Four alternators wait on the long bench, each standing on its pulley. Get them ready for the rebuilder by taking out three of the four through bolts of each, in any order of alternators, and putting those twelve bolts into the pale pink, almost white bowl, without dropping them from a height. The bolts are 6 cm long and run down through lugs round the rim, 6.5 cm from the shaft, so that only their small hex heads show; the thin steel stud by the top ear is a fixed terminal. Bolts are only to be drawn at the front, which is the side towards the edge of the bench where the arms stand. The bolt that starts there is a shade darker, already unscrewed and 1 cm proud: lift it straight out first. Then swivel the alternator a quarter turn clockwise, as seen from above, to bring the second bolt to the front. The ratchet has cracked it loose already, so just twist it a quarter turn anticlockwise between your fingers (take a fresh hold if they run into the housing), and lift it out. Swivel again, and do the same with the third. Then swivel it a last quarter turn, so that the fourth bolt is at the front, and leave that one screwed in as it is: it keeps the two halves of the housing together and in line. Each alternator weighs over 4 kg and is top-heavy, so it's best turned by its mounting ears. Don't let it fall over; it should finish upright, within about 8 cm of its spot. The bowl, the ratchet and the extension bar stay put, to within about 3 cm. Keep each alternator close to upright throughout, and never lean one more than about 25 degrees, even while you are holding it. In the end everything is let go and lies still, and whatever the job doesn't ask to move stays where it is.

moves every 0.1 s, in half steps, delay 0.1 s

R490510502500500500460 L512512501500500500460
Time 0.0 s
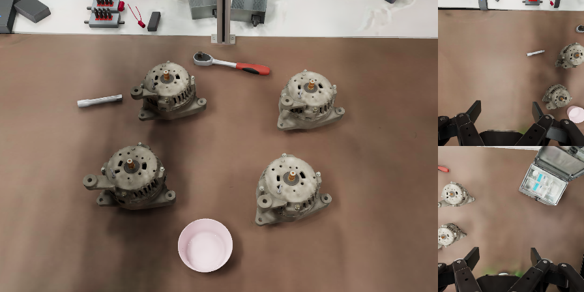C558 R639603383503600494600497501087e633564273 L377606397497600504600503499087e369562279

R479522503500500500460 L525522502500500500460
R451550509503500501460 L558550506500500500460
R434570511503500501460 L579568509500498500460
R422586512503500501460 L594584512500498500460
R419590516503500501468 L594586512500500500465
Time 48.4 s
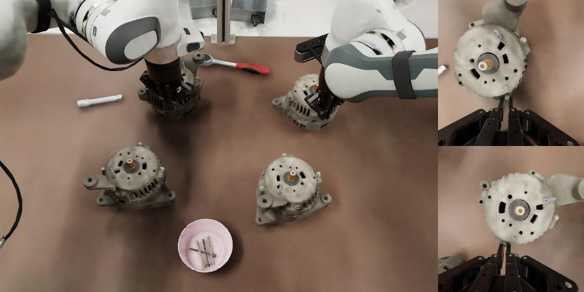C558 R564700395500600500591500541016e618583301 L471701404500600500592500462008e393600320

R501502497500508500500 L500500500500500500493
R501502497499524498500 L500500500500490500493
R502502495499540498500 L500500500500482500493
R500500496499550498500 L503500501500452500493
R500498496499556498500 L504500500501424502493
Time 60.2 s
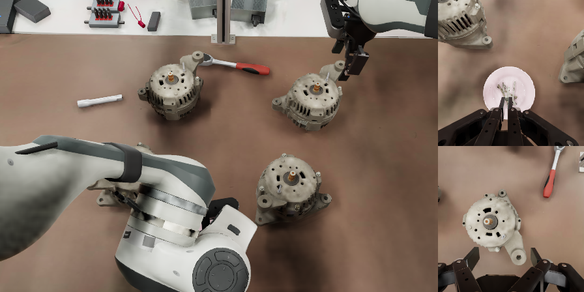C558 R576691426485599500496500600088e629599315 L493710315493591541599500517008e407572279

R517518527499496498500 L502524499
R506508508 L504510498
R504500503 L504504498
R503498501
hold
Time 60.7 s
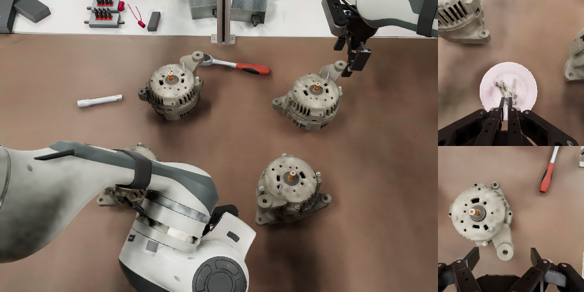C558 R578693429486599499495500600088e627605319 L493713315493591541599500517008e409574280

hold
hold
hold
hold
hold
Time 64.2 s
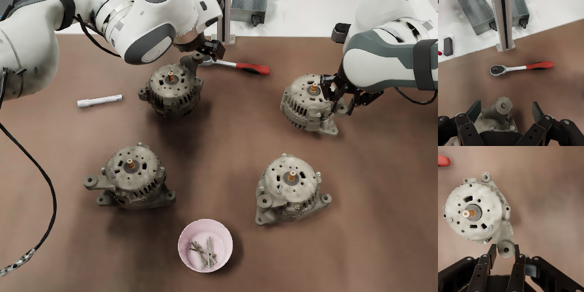C558 R573693394500600500598500480035e619577295 L489693440518588543592500462089e402615323

R502504499
R502504499
R502504499
R502504499
R502504499
R502502499500500500514 L497506499502502499460
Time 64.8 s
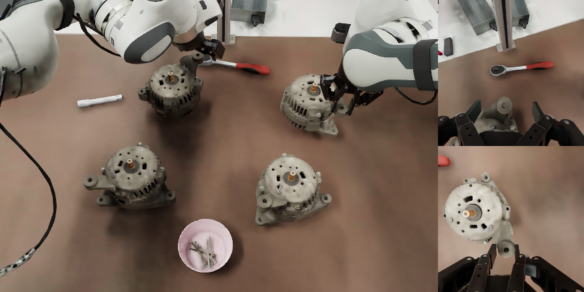C558 R573693394500600500598500480035e619577295 L489692440518588543592500462089e401615323

R502498499500500500514 L494510501502502499460
R502492499500500500514 L495508503502500499460
R500486500500500500508 L496502502500500500460
R497478493 L503498501500500500460
R493476485500498500500 L500500500500500500460
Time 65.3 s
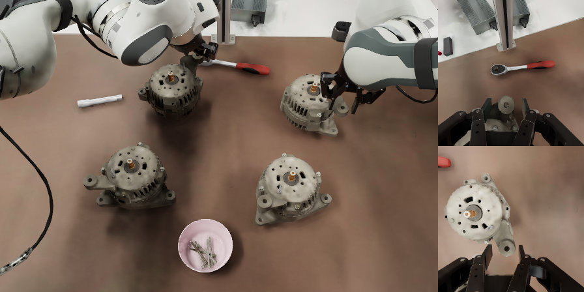C558 R573691394500600500598500480049e619576293 L488693440518588543592500461048e401614323

R484478466500496500500 L502502499500500500460
R477484451499494503500 L506506495499502498460
R470488435499492503500 L515506484499516498460
R468492431501490502500 L521506475499532498460
R465494426500490500500 L527506459498548496490
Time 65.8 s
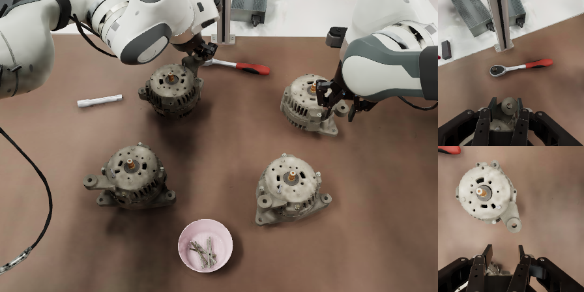C558 R565687379500600500599500488048e618570284 L490693438524588540584502446039e397613324

R463496425500492500500 L527506450498558496490
R464498427501492502500 L524506443496562497490
R464500427501492502500 L519508441497562499490
R465500426501492502500 L510508440497562499490
R466498427500490500500 L505508440496562497490
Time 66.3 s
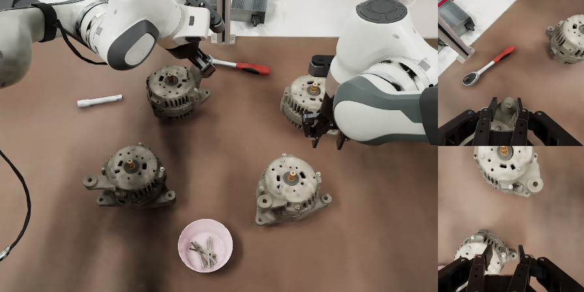C558 R556687360500600500600500497048e617565274 L494692424542588521540502408038e387611327

R465500426500490500500 L496508440495562498490
R464502427500492500500 L490508441496562500490
R466504432501492502500 L484510441496562502490
R470502435501492502500 L478510444496562500490
R476502445501494502500 L469510448496562500490
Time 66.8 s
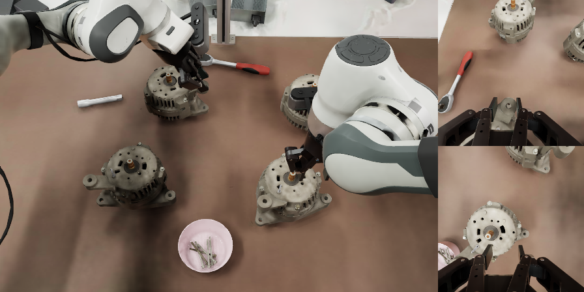C558 R547688343500600500600500506048e617563267 L491692412547588496488502401037e379613329

R477500451500496500500 L465510452496562502490
R483502464498496501500 L462510460496558502490
R486502471 L461510468496556502490
R493500481 L473512480496536502490
R494498487501498502500 L484512490497518504490
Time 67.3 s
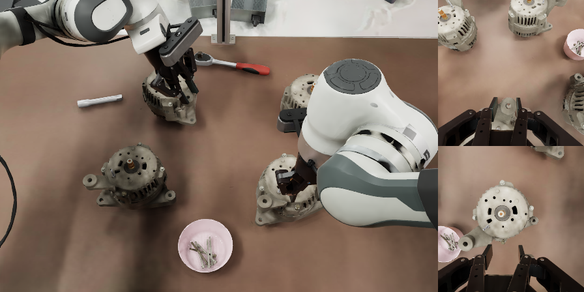C558 R543688334500600499600500509048e616562263 L483692403539588473442501419036e377617331

R497498493 L493512494499506503490
R500500496 L495512498
L496512497
L496512497
L496512497
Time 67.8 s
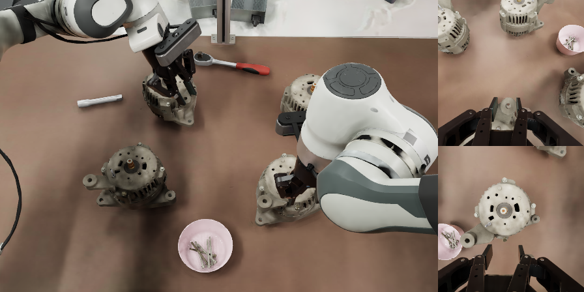C558 R542688334500600500600500510048e617562262 L482692402538588472439501420036e378618331

L496512497
L496512497
L496512497
L496512497
R497514499500500500468 L496512497
R497528499500500500468 L496512497
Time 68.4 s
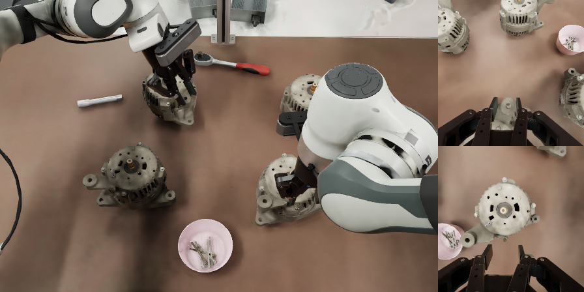C558 R542689333499600500600501510040e616562264 L482692402538588472439501420036e378618331

R495548498500500500471 L496512497
R496558500501502497482 L496512497
R496546502501502497492 L496512497
R496528502 L496512497
R499508503 L496512497
